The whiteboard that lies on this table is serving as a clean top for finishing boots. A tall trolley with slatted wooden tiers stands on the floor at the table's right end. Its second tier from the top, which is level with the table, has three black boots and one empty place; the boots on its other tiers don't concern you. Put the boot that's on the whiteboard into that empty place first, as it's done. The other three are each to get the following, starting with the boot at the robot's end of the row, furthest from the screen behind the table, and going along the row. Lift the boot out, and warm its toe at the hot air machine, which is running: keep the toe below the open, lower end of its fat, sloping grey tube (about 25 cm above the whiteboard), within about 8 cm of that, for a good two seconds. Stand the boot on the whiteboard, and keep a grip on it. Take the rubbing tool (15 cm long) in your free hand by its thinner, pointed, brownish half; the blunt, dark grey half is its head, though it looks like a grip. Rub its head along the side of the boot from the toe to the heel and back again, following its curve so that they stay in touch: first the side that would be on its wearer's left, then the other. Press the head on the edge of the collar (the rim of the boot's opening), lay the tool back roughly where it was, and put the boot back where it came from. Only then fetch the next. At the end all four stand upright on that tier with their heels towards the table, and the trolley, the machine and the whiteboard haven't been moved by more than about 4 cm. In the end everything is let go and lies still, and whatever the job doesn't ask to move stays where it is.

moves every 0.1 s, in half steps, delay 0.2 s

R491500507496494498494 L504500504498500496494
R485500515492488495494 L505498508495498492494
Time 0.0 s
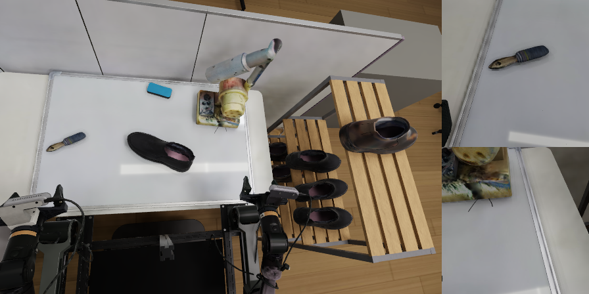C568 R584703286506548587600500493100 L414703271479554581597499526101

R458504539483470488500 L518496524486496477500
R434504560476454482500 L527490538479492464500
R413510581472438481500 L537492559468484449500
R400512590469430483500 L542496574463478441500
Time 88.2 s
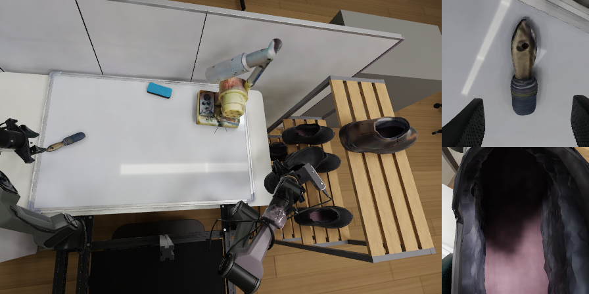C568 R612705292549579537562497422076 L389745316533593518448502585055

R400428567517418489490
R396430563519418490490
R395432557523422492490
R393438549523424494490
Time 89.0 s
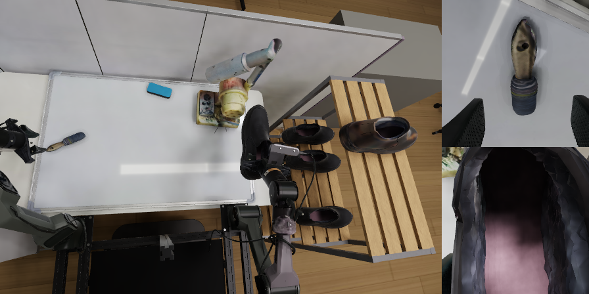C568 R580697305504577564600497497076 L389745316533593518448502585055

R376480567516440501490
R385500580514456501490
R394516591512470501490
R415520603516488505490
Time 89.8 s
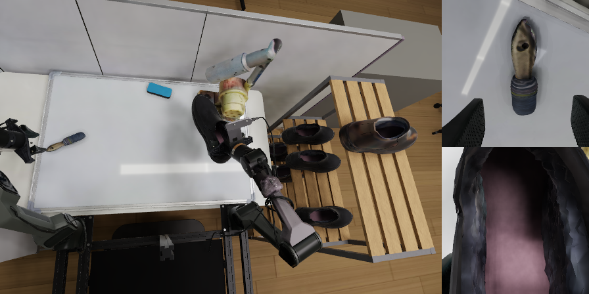C568 R549710324479579557592496539076 L389745316533593518448502585055

R479472554523504510490
R485466539519500508490
R487462529517498508490
R486460525517496508490
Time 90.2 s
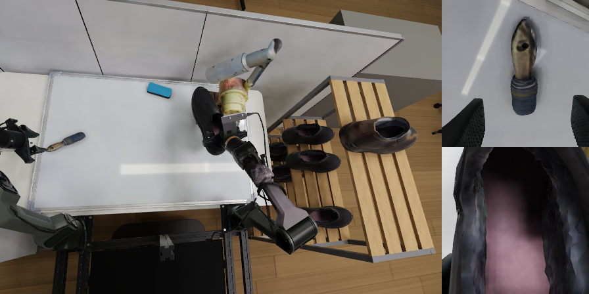C568 R547714332482577561594496533075 L389745316533593518448502585055

R486458523517496508490
R486458523517496508490
R486460523517496508490
R488462521516496505490
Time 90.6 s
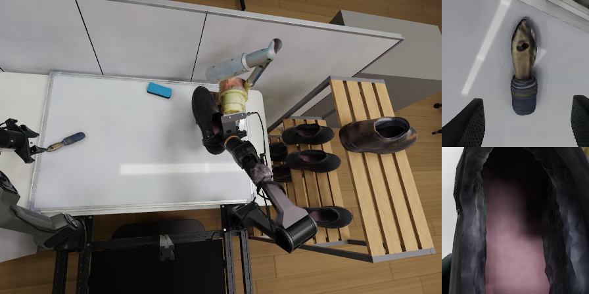C568 R547714333482577562595496532075 L389745316533593518448502585055

R491468515512498505490
R495476510508498503490
R500486504
R502494500
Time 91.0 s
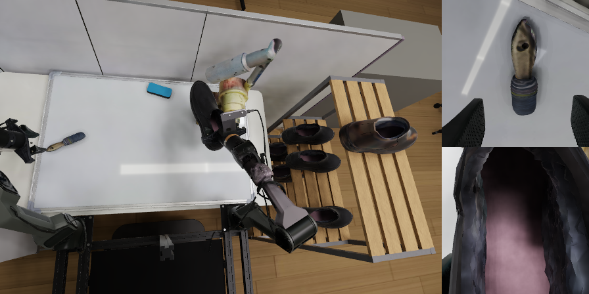C568 R545711335479573565594497534075 L389745316533593518448502585055

hold
hold
hold
hold
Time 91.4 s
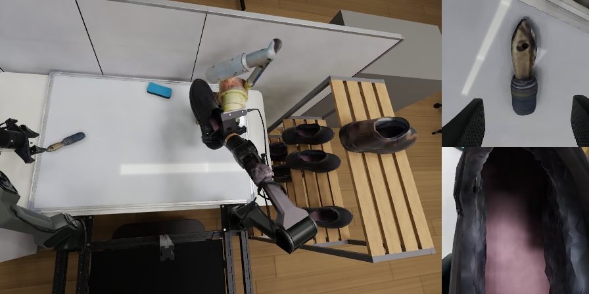C568 R545709335478572566594496535075 L389745316533593518448502585055

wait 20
R494502497
R490504495498496500490
R471510487494486497490
R452518480492476495490
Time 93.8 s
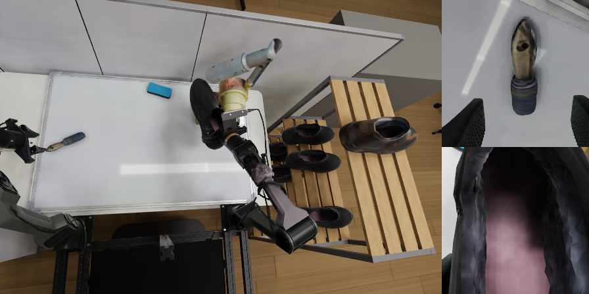C568 R545709336478572566594497534075 L389745316533593518448502585055

R423530465487460493490
R402542455483448490490
R384552446483438488490
R375556441485434489490
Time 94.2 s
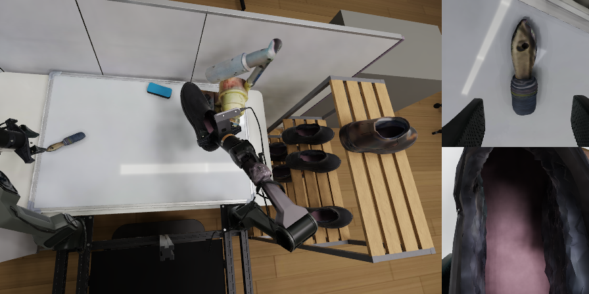C568 R540710333473573562590496544075 L389745316533593518448502585055

R369558438487432489490
R367558438491432491490
R367556438495432493490
R365556438496434496490
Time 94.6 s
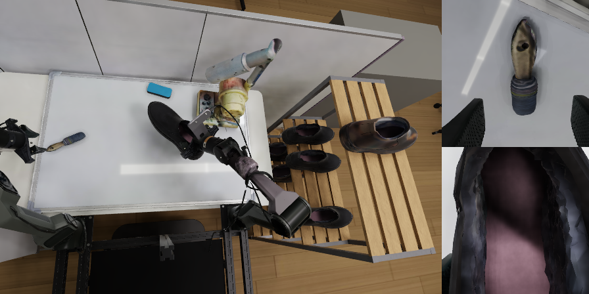C568 R519719324457580541565496576075 L389745316533593518448502585055

R371552438498438498490
R375552439498442500490
R391548442498452502490
R400546445498458502490
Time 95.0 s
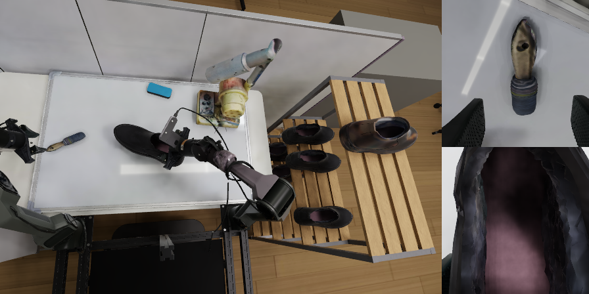C568 R498727315447582522533496594075 L389745316533593518448502585055

R424544453496468500490 L502506502
R441546461496476500490 L504512504
R464550471494486495490 L509530509
R478556478495492493490 L515550513
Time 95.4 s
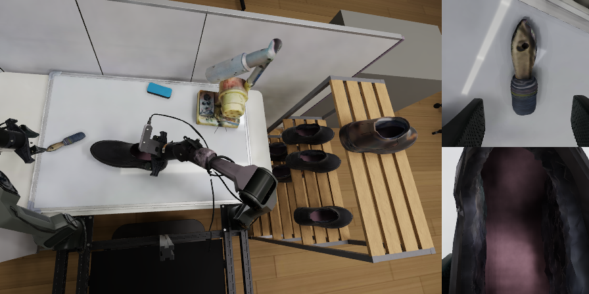C568 R484734309443581510510495599075 L389745316533593518448502585055

R490554481493496491490 L523568516
R493550483493496493490 L531576517
R496544482492498495490 L531572517
R498540482494498497490 L529566517
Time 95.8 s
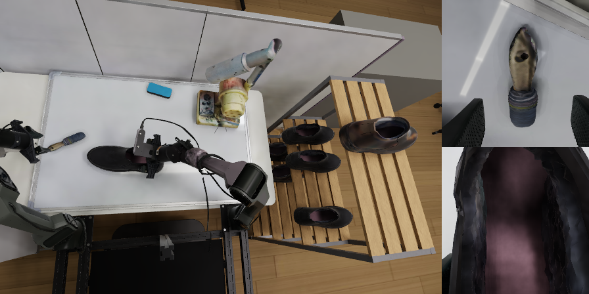C568 R480742308444583508506494600075 L390752318533593518447502585055

R500536482494498497490 L523554514
R504536478492498495490 L521546510
R506534474490498495490 L516534505
R508534473491498493490 L514524503
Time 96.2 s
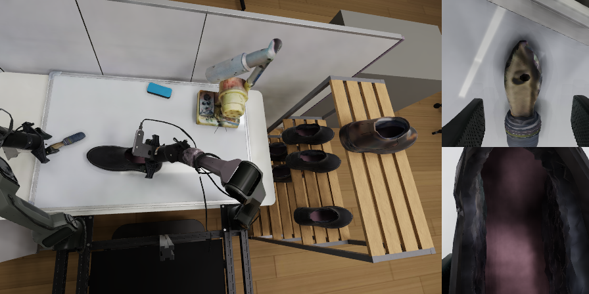C568 R479745309443582509506493600075 L393761320532593519447501585055

R510534473491498493490 L512516501
R512532473491498491490 L510512499
R513532471489498491490 L510512497
R513532471489498491490 L510512497
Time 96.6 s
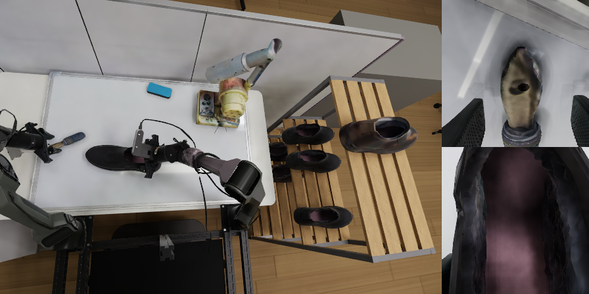C568 R478745309443581509506493600075 L394763321532593519447501585055

R513532471491498491490 L508508497
R512530473491498493490 L506504499
R512528475491496493490
R510526475493496493490
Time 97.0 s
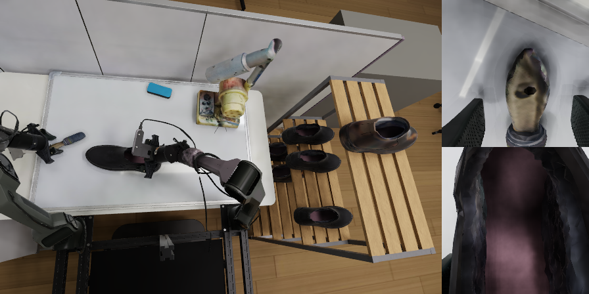C568 R478745309443581509507493600075 L395764321533593518448502585055

R510524477495494492490
R510522479495494493490
R508520481495494493490
R508518481497494494490
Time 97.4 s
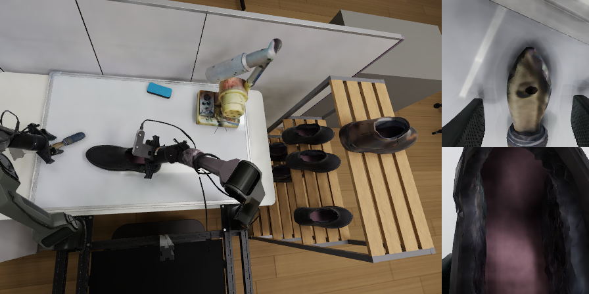C568 R478746309443581509509495599075 L395765321533593518448502585055

R505514484497494494490
R503512486496494496490
R503510486496494496490
R503508486498494496490
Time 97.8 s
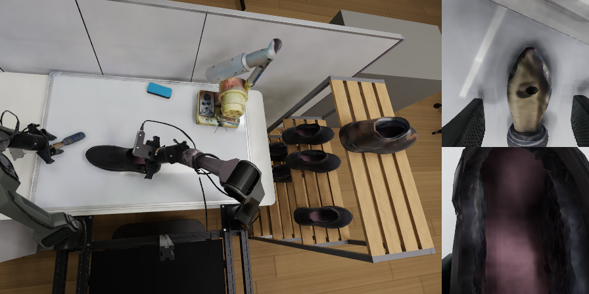C568 R479747309443582509509495599075 L395765321533593518448502585055

R503506488498494498490
R503506488496494498490 L500500500500500500460
R503506488498494496490 L500500500500500500460
R503506488498494496490 L500500500500500500460
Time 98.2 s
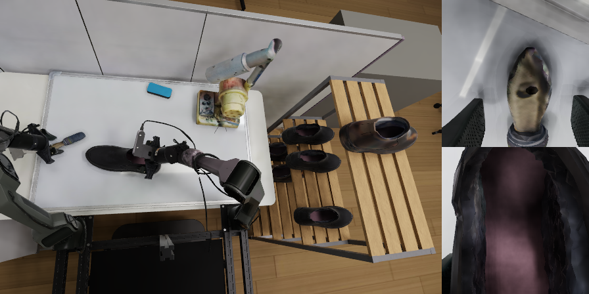C568 R479747309443582509509495600075 L395765321533593518448502585049

R503506488 L500500500500500500476
R503506488496496498490 L500500500500500500476
R503506488496496498490 L500500500500500500476
R503506488498496498490
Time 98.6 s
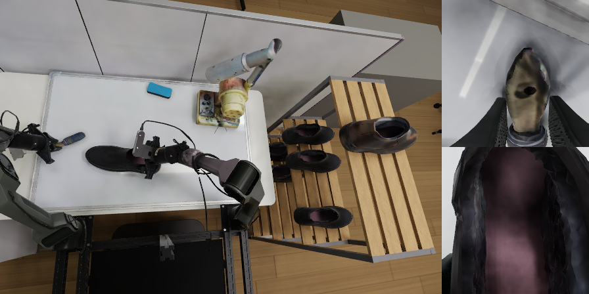C568 R479747309443582509508495600075 L395765321533593518448502585026

R503506488498496496490
R503508488498496496490
R503506488496496498490
R503506488496496498490 L500488500
R503506488496496498490 L498480500
R503508488498494496490 L495464493500510504490
R503508488498496496490 L489450487499520508490
R503506488496496498490 L476450476498542518490
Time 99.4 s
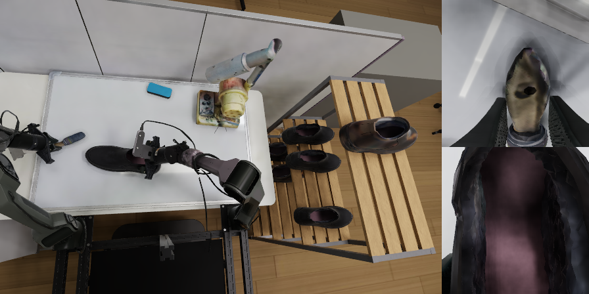C568 R479747309443582509508495600075 L395764320533593518448502585026

R503506488 L467458467496560526490
R503506488496496498490 L466468457493580530490
R503506488498496496490 L468474453489592529490
R503506488498496496490 L482480450484594523490
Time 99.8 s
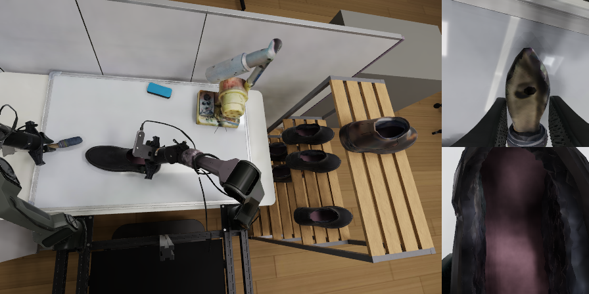C568 R479747309443582509508495600075 L392758317528596510468499595026

R503506488 L492482451480592516490
R503506488 L516490451475568506490
R503506488 L534494453472544498490
R503506488 L547498466475508492490
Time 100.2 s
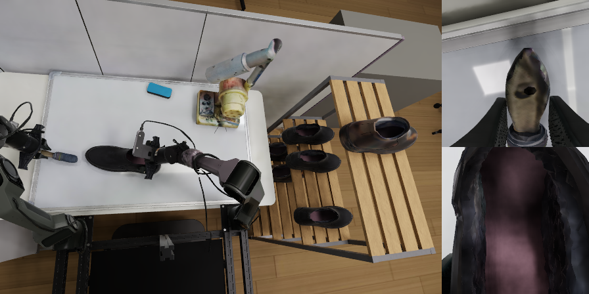C568 R479747308444582509508495600075 L390756310518598490518507598026

R503506488 L554504475475484488490
R503506488 L547504488481476490490
R503506488 L542502502487478491490
R503506488 L531498511492486495490
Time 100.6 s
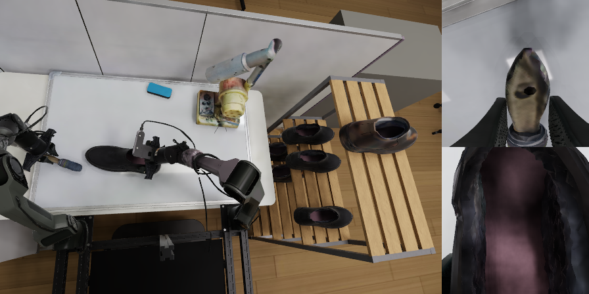C568 R479747308444582509508495600075 L397757306520595477526517595026

R503506488 L525496514496492498490
R503506488 L515494513
R503506488 L507494511
R503506488 L503494506
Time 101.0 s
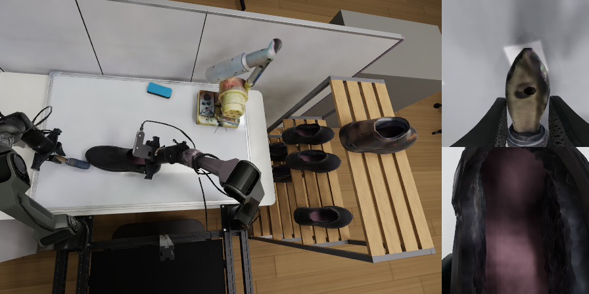C568 R479747308444582509508495600075 L403758307524594475521520596026

R503506488 L502494504
R503506488 L500494504
R503506488 L500494504
R503506488 L502494504
R503506488 L502494504
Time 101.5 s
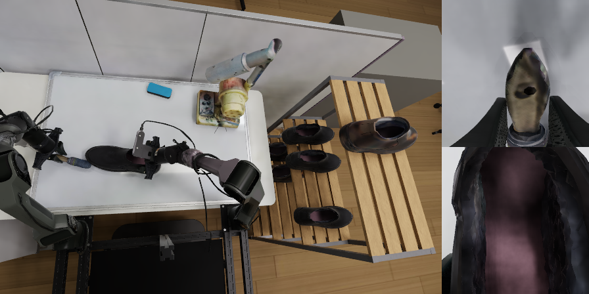C568 R479747308444582509508495600075 L403758307524594475520520596026

R503506488 L500494504
R503506488 L500494504
R503506488 L500496504
R503506488
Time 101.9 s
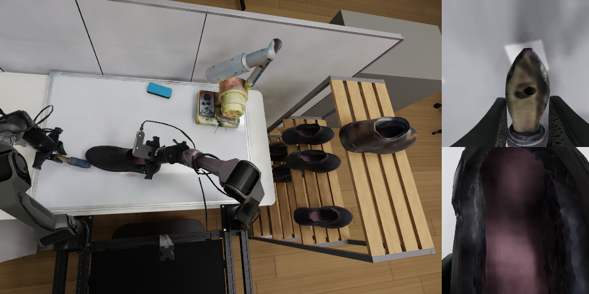C568 R479747308444582509508495600075 L403757307525593474520521596026

R503506488
R503506488
R503506488 L507500495500492498490
R503506488 L511500487498484496490
R503506488 L522502474497474494490
R503506488 L533504465497466492490
R503506488 L546506458497460490490
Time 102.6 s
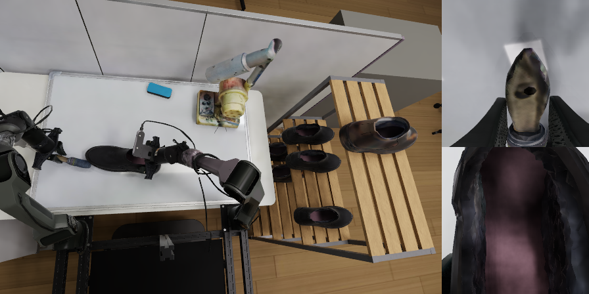C568 R479747308444582509508495600075 L403757306525593474517522596026

R503506488 L552508456499456488490
R503506488 L558506457501454488490
R503506488498494498490 L562506457503454490490
R501506488498494498490 L559506463503454492490
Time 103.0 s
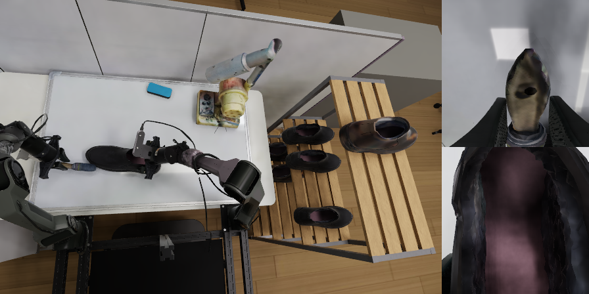C568 R479747309444582509509495599075 L409757299534591478499524597026

R501506488498494498490 L561504467503454494490
R503506488498494498490 L559504473502460496490
R501506488498494498490 L560502479502464498490
R501506488498494498490 L562502485502468500490
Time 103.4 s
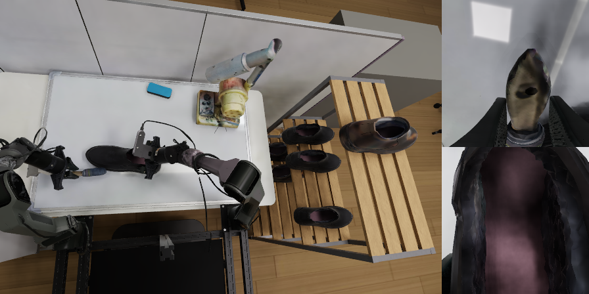C568 R479747309444582509509495599075 L420757292542590487478524595026

R501506488498494498490 L561502487502470500490
R501506488498494496490 L561502491500476498490
R501506488498494496490 L557504495500480496490
R501506488498494498490 L554504499500482496490
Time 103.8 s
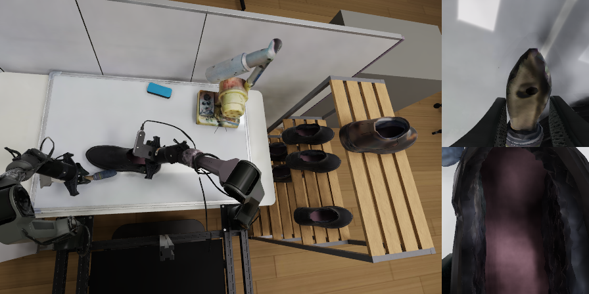C568 R479747309444582509509495599075 L430756288544589494464524590026

R501506488498494498490 L554504499500484498490
R501506488498494498490 L552504501500486498490
R501506486498494496490 L552504501500486498490
R501506486498494496490 L552504501502486496490
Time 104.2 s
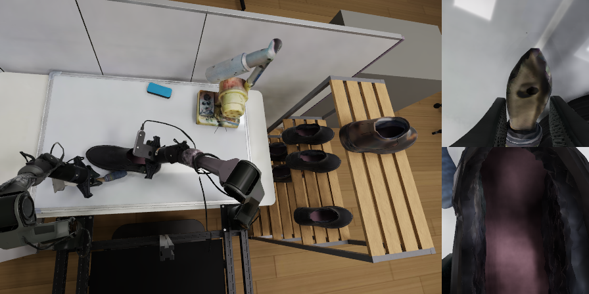C568 R479747309444582509509495599075 L441756286547588496459526587026

R501506486498494498490 L552504501502486496490
R501506486498494498490 L552504501502488498490
R501506486498494498490 L550504502500488498490
R501506486498494498490 L550504502500486498490
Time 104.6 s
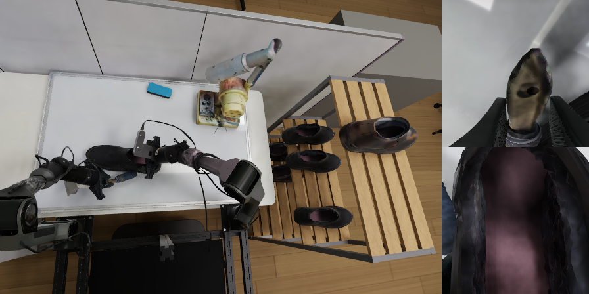C568 R479747309444582509509495599075 L451756286550586497456528585026

R501506486498494498490 L548504502502486500490
R501506486498496498490 L548506502502484500490
R501506486 L546506502502486500490
R501506486 L542506502502486502490
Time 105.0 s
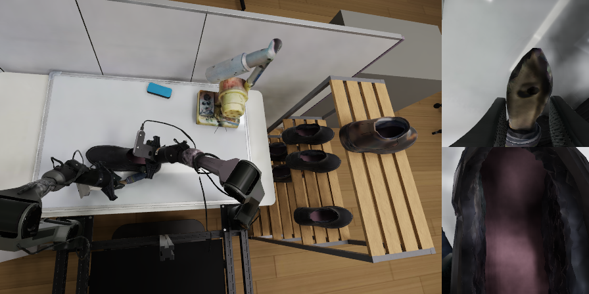C568 R479747309443582509508495600075 L461756285553585499454530583026

R501506486 L538506503502488502490
R501506486 L528508502502488502490
R501506486 L522508504502490502490
R501508486 L508510503502494504490
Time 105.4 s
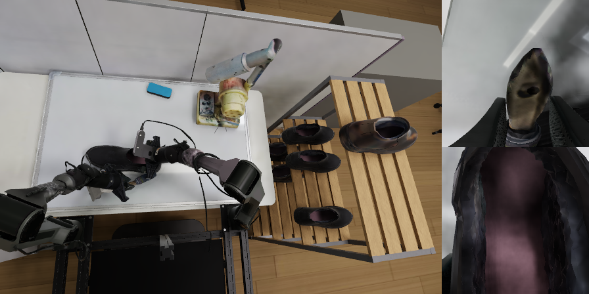C568 R479747309443582509508495600075 L470756284553584502449530581026

R501506486 L498510502
R501506486 L492510501
R501506486 L490510501
R501506488 L490510501
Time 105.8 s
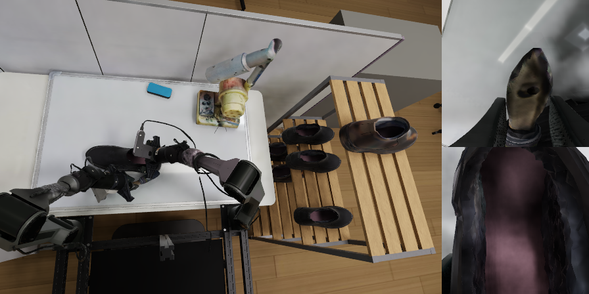C568 R479747309443582509508494600075 L473756284554584505446530579026

R501506486 L488510501
R501506486 L490510501
R501506486 L490508501
R501506486 L492506499
R501506486 L494504499
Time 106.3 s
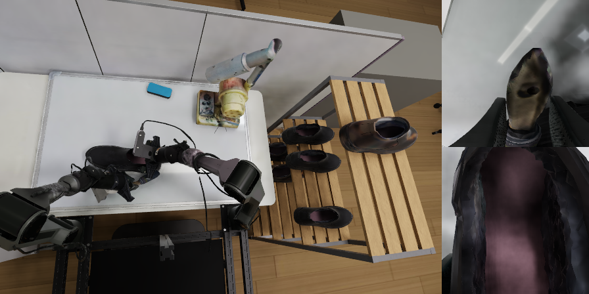C568 R479747309443582509508494600075 L473756284553584504446530579026

R501506488 L496502498
R501506488 L496502498
R501506486
R501506486
